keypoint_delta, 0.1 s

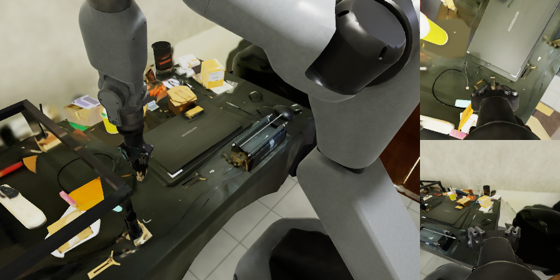R 324 540 973, -73 56 39, 48 1 88, 90. L -199 676 581, 0 100 -1, 96 0 -29, 13. Camera 703, 0 68 73, 100 0 0

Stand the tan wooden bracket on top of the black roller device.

L499479500487500503512500495
